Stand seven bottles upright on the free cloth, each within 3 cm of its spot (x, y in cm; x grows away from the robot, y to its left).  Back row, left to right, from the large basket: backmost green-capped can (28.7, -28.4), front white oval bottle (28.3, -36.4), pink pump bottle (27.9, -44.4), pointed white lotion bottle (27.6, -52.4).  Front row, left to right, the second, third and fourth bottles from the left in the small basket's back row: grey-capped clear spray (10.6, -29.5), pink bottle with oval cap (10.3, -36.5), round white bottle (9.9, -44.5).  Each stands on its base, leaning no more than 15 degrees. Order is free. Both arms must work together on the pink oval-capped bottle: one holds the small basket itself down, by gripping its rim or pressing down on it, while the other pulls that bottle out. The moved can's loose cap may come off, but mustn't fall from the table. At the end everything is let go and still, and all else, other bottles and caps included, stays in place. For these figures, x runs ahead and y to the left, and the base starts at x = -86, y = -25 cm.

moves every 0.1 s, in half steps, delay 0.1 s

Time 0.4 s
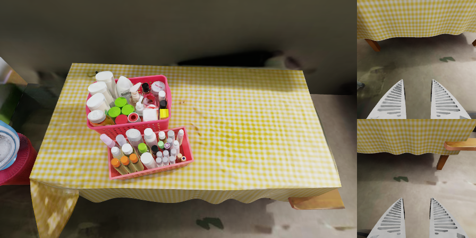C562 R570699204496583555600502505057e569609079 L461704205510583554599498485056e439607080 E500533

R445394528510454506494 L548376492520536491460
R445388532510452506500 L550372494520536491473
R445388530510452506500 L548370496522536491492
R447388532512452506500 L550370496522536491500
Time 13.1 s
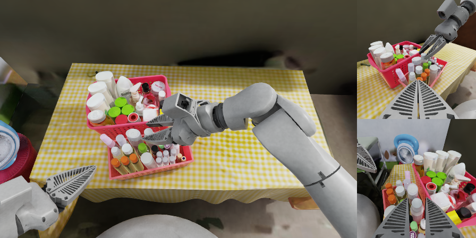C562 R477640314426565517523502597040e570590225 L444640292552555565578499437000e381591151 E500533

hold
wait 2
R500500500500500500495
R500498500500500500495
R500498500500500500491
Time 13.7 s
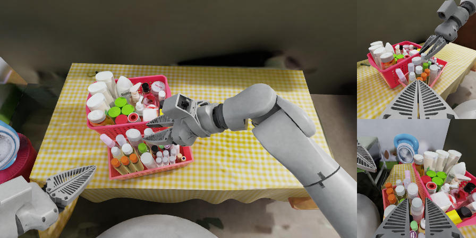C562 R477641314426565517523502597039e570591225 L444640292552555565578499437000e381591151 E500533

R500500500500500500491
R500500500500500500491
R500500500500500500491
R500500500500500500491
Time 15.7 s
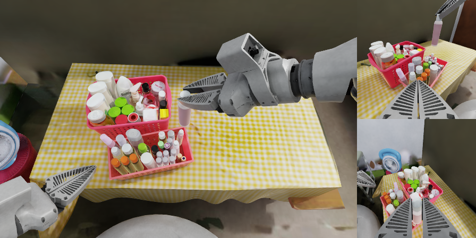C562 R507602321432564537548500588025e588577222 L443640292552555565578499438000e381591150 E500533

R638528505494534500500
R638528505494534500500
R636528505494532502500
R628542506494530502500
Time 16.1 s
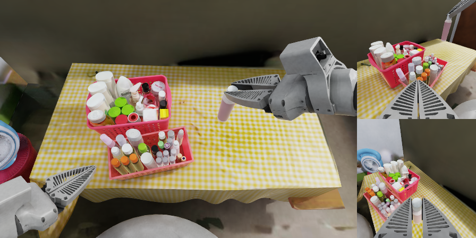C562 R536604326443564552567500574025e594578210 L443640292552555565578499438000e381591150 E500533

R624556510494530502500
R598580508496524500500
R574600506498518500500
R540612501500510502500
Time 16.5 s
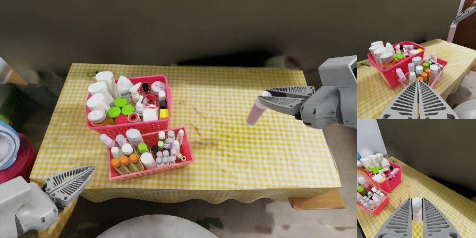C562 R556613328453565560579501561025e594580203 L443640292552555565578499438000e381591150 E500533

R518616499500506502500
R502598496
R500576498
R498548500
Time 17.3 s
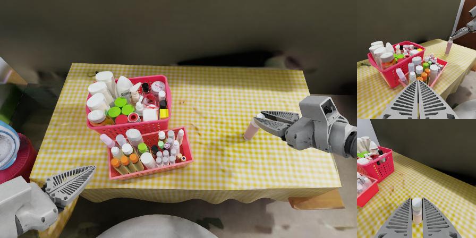C562 R562642329456565562582502557025e588589197 L443640292552555565578499438000e382591151 E500533

hold
R498496502500500500520 L503520518
R498490502500500500520 L507538535
R500468500500500500513 L504546544
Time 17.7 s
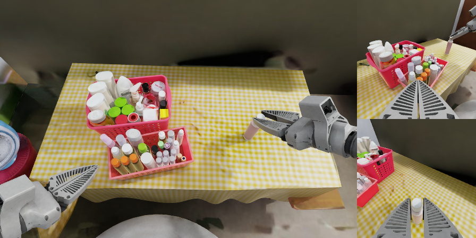C562 R561641329456565562582502557036e588589197 L445642294553555564578499437000e382592152 E500533

R502448500 L502544546
R470434494498492500500 L501542538500498502500
R441430487496484500500 L500540530
R401452486498474496500 L499536518
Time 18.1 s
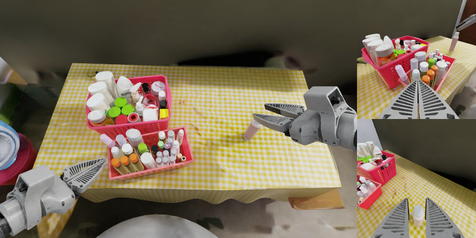C562 R559631328454566560580501560043e590587199 L446652301552556564578499438000e383595159 E500533

R371482482496468494500 L497534510
R361494481496464496500 L498530504
R367490487498464494500 L500526500
R366488491500464494500 L500516500
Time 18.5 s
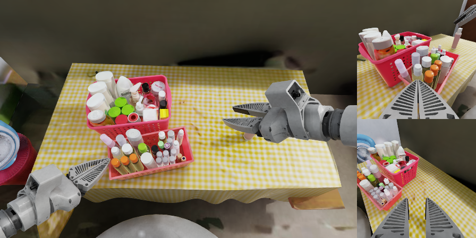C562 R534631323444569546565501576043e590584206 L446658303552556565578499438000e384596161 E500533

R364482491500464494500 L498510498
R364482493500464494500 L498508498
R362482495500464496500 L498510498
R362482497500464496500 L498510498
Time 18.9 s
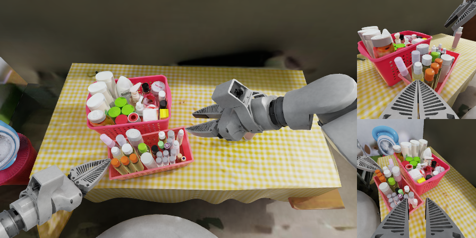C562 R507632317438573528542501591043e584583220 L446659303552556565578499438000e384596161 E500533

R360482495500464496500 L498510496
R364478497502466496500 L498508496
R368480496502468498500 L498506498
R394482498500474498500 L498504498
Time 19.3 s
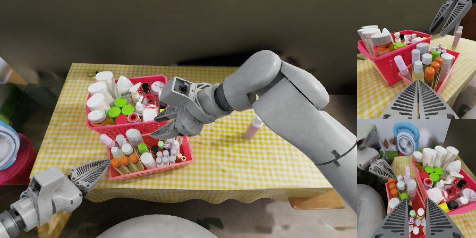C562 R481633314437576512519501598043e572582235 L445660303552556565578500438000e384596161 E500533

R420484500500480500500e458470553 L498504498
R450486502500488500500e483470535 L500504498
R471482508502494500500 L500504498
R486488503 L498504498
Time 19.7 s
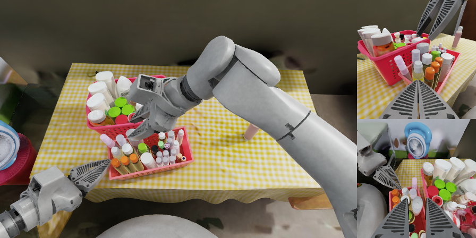C562 R468632313437577503507501600043e563578243 L445660303552556565578500438000e384596161 E500533

R492494499 L498504498
R496498498 L500504498
R496498498 L500504498
R496498498
R496498498
R498498498
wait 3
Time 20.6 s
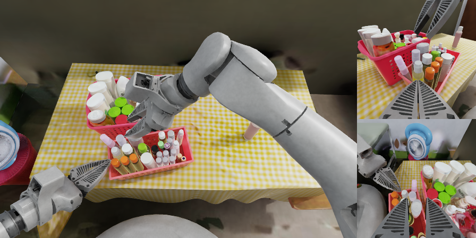C562 R466632313437577503506501600043e562578244 L445660303552556565578500438000e384596161 E500533

R502516500
R504532498
R504540496
R502538496
R502534498e508498499
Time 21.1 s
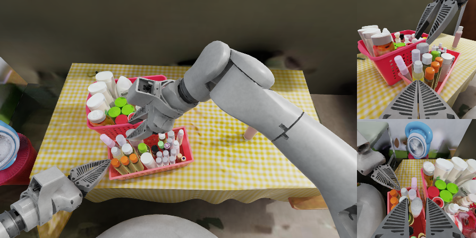C562 R467635313436577503506501600043e562579243 L445660303552556565578500438000e384596161 E500533

R502530500e508494499
R507510509
R504502504
hold
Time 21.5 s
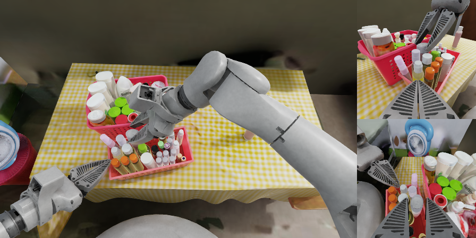C562 R467641313436577503506501600043e563579243 L445660303552556565578500438000e384596161 E500533

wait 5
R502500500500500500495
R502500500500500500495
R500500500500500500491
R500500500500500500491
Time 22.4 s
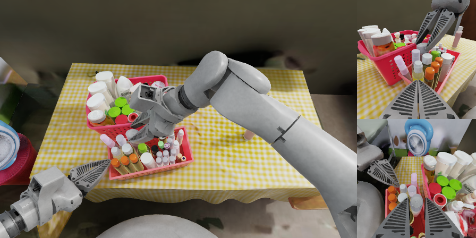C562 R467641313437577503506501600037e563579243 L445660303552556565578500438000e384596161 E500533

R500500500500500500491
R500500500500500500491
R500500500500500500491
R500500500500500500495
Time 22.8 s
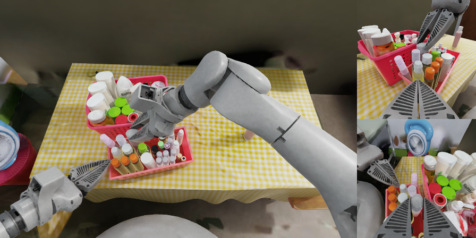C562 R467641313437577503506501600030e563579243 L445660303552556565578500438000e384596161 E500533

R500500500500500500495
R500470500500500500495
R500440500500500500506
R500408502
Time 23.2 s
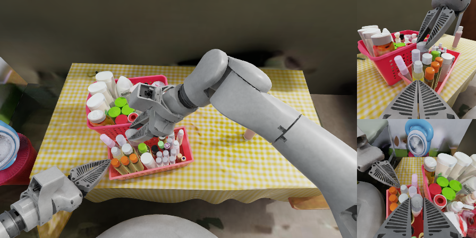C562 R467640313437577503506501600030e564578243 L445660303552556565578500438000e384596161 E500533

R502394504
R502386504
R504384504e518438531
R525394508502506500500e532436521
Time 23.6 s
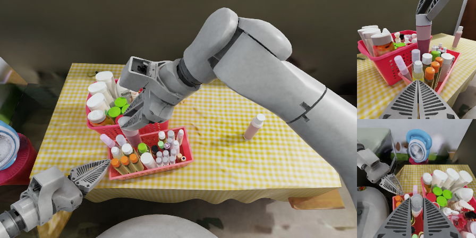C562 R467621313436577503506501600030e565571248 L445660303552556565578500438000e384596161 E500533

R553400520504512498500
R596442528502522498500
R626476528502530498500
R646508528500534496500
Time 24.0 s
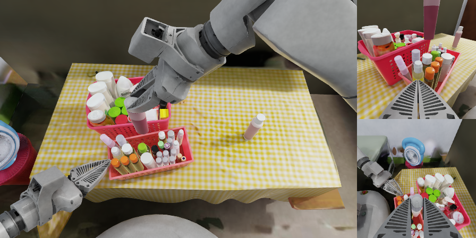C562 R475602315436576508512500599030e573562249 L445660303552556565578500438000e384596161 E500533

R651516522498532496500
R651516524498534498500e574484432
R649516524500534498500
R649516524502532496500
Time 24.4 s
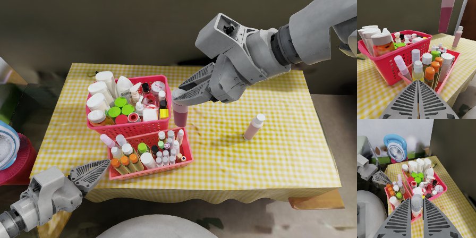C562 R505602322441577525538500593030e590559235 L445660303552556565578500438000e384596161 E500533

R647520522500532496500
R635542521498530498500
R625560520500528498500e522512446
R593588511500520498500e510534453
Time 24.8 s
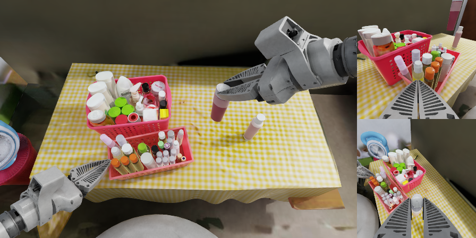C562 R529605327447577536555498584030e599556224 L445660303552556565578500438000e384596161 E500533

R566626497496514498500
R535630493496506498500
R514620497
R500600496e477554490
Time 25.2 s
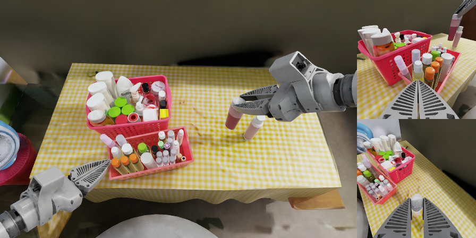C562 R543627329452577542563497577030e599564216 L445660303552556565578500438000e384596161 E500533

R498580498e477550492
R494556494
R496536496
R500516500
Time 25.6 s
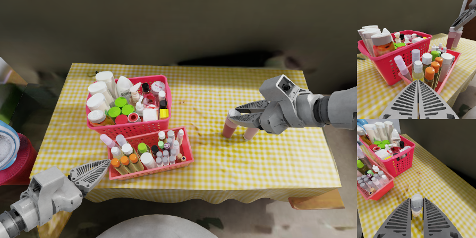C562 R543640329452577542563498577030e596571215 L445660303552556565578500438000e384596161 E500533

R500506500
hold
hold
hold
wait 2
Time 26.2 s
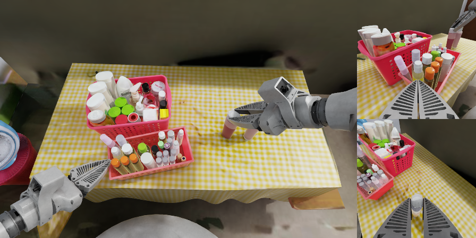C562 R543642329452577542563498577030e595572215 L445660303552556565578500438000e384596161 E500533

hold
hold
R500496498500500500515 L500500500
R500490498500500500515 L500498500
R502466500500502500510 L500496500
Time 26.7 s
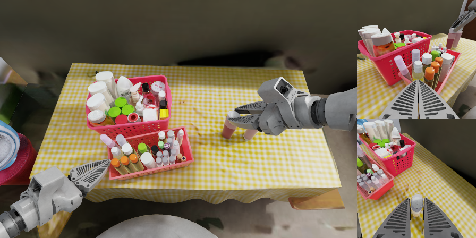C562 R543641329452577542563497578038e596572215 L445660303552556565578500438000e384596161 E500533

R502446498 L500494500
R471434492500498504500 L498472500
R439428487502494506500e497500508 L496452500
R395456478503492510500e484526503 L473442492
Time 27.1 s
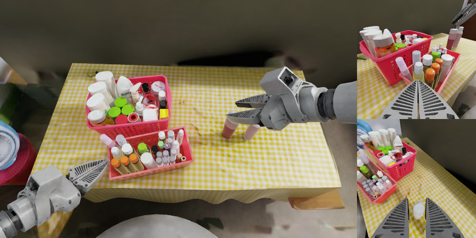C562 R539630329451576542562497578043e597570215 L445657303551556565579500438000e383595160 E500533

R366498465503490512500 L447444484
R353514460503488514500 L432454477
R352510464503486516500 L428460472
R350510464503486516500 L444472476
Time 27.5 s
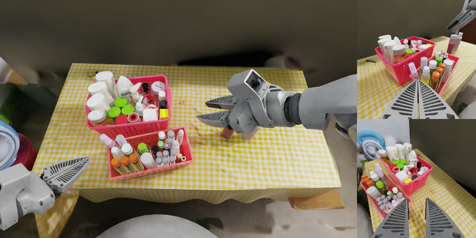C562 R518627325444571542558498582043e593576215 L435648301551556565579500438000e380592157 E500533

R352506468505488514500 L461478481
R354502472507488515500 L485486489
R354502470507488515500 L500492496
R356498475507488515500e433552505 L506494500
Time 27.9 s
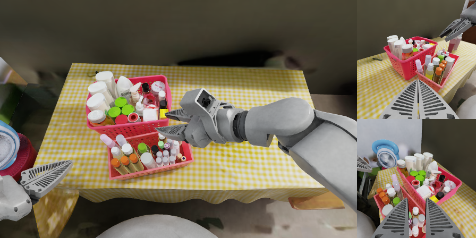C562 R489631317433564537550502587043e584585216 L425644297551557565579500438000e377588153 E500533

R360496475507488515500e429548506 L506494500
R383496477505490514500 L506494500
R411496485503492510500 L506494500
R446496496502496506500 L504496500
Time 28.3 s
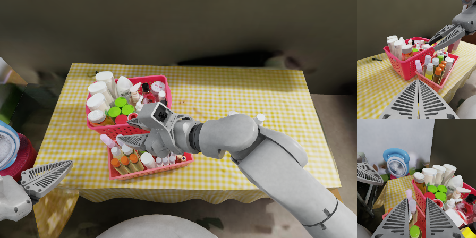C562 R461632311424556534542502591043e572594217 L425644297551556565579499438000e377588153 E500533

R468494501 L502496500
R488496503
hold
hold
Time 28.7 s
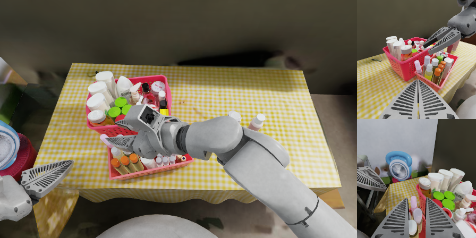C562 R455631310422554533541503591043e568596218 L425643297552556565578499438000e377587153 E500533

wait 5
R502520500500500500493
R502536500500500500493
R498538496
R498534496
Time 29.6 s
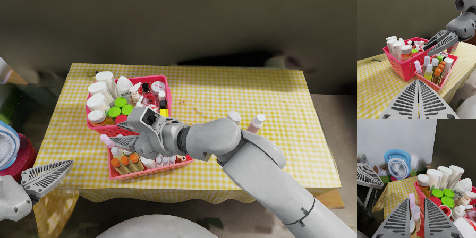C562 R456635311423554534541502591036e568596217 L425643297552556565578499438000e377587153 E500533

R498530496
R496528496
R496516494
R496504494
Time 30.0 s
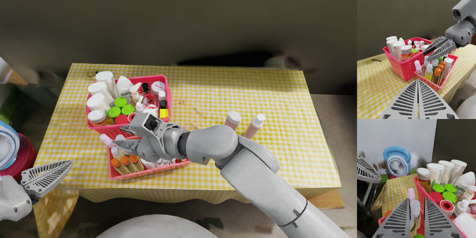C562 R456641311423554534542502591036e567597216 L425643297552556565578499438000e377587153 E500533

R496500496
R498500496
R496498496
R496498496
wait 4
R500500500502500500495
R500500500500500500495
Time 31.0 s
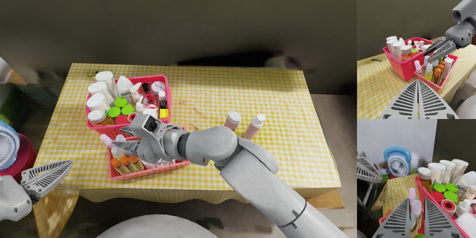C562 R456641311423554533541502591035e567598215 L425643297552556565578499438000e377587153 E500533

R500500500500500500491
R502500500500500500491
R502502500500500500491
R502502500500500500491
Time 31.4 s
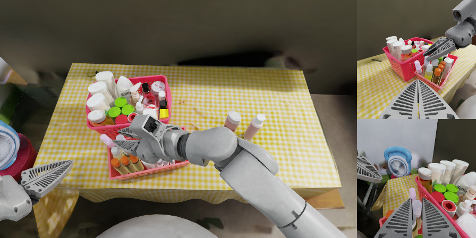C562 R455641311423554533541502591023e567598215 L425643297552556565578499438000e377587153 E500533

R500500500500500500491
R500500500500500500495
R500500500500500500495
R500472500500500500495
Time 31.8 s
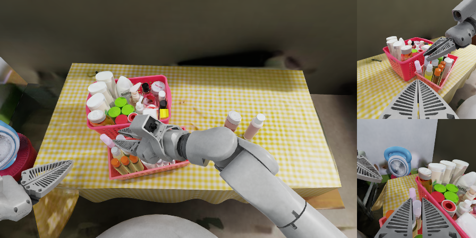C562 R456641311423554533541502591022e567597215 L425643297552556565578499438000e377587153 E500533

R500442500500500500506
R502408502
R502396502
R500390504
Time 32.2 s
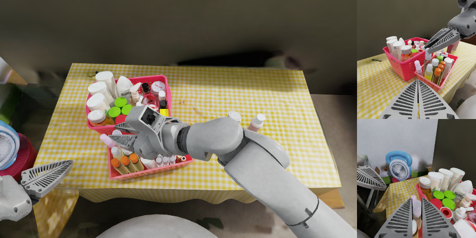C562 R456632310422554533541503591022e568596217 L425643297552556565578499438000e377587153 E500533

R500388504
R513390507502504500500
R525394510502510500500
R571434520500524500500
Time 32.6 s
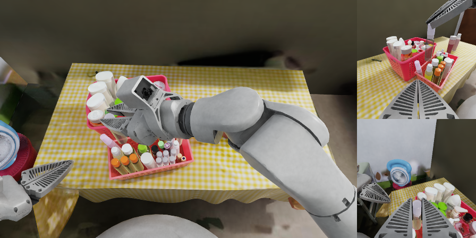C562 R458608311423554535543502590022e569592224 L425643297552556565578499438000e377587153 E500533

R608470529500536500500
R626510526496542498500
R627520522496542500500
R627520522496542502500
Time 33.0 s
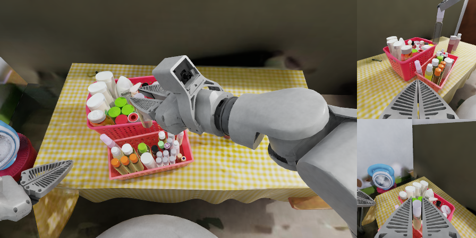C562 R479600320435553555565501576022e570594220 L425643297552556565578499438000e377587152 E500533

R627520522496542502500e500522448
R627520522496544500500e497518458
R632520527498544500500
R613546523498538500500
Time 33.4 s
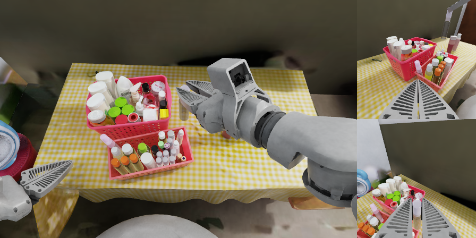C562 R506601328455553572585501552022e570598209 L425643297552556565578499438000e377587152 E500533

R597574520496532500500
R567596515498522502500e518510425
R543610510500514502500e527502420
R524620500498508500500
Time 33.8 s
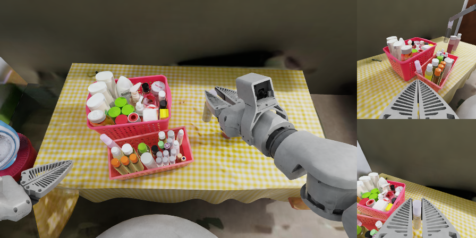C562 R522616332469553579594502535022e569602198 L425643297552556565578499438000e377587152 E500533

R512618497
R504596496
R504578496
R504548498
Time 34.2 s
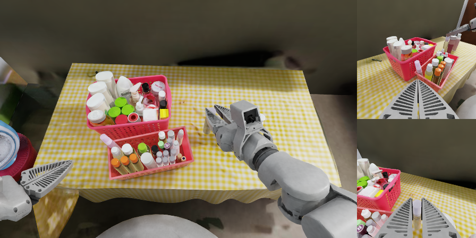C562 R524637332471554579595503533022e571602188 L425643297552556565578499438000e377587152 E500533

R504530500
R502512502
hold
hold
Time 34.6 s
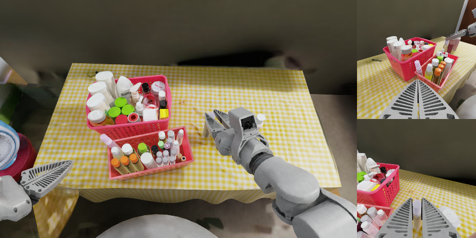C562 R524642332471554579595503532022e570603186 L425643297552556565578499438000e377587152 E500533

hold
R500496500500500500527
R500490500500500500527
R500470498500500500516
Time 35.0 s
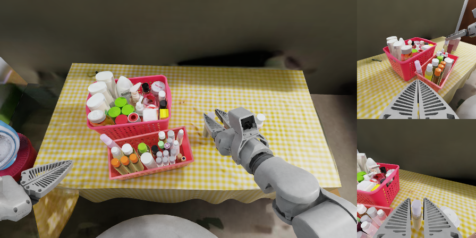C562 R524642332471554579595503532032e570603186 L425643297552556565578499438000e377587152 E500533

R502452500
R488426505500498500500
R477406510500494498500
R437422529500484498500
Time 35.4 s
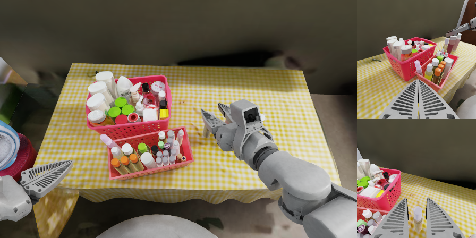C562 R522632332470554579594503534047e570602191 L425643297552556565578499438000e377587152 E500533

R404448546498476496500
R383470557496472496500
R383476565498472496500
R386480567498472496500
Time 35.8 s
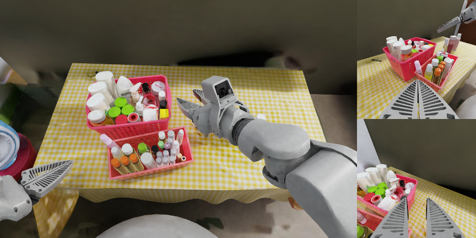C562 R505626337460557572588502547047e569600207 L425643297552556565578499438000e377587153 E500533

R386476571500472496500
R384470575500472498500
R380470575500472498500
R384468575500474498500
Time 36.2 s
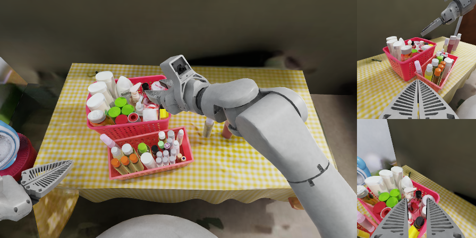C562 R478628348447562558574502567047e560591231 L425643297552556565578499438000e377587153 E500533

R384466571500474500500
R403468559502478500500
R420468550502482500500
R447476532502490500500
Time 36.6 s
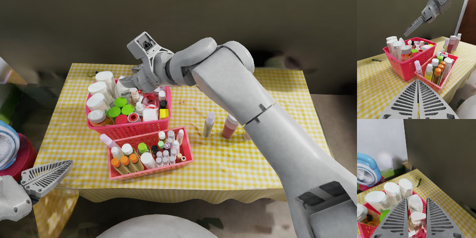C562 R460627357439564547563502578047e548580247 L425643297552556565578499438000e377587153 E500533

R466476523502494500500
R483488509
R494488506
R498492502
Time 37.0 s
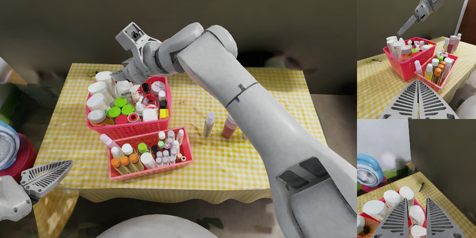C562 R452625361437564544558502581047e541575252 L425643297552556565578499438000e377587153 E500533

R498494502
R498494502
R498494502
R498494502
R498496500
hold
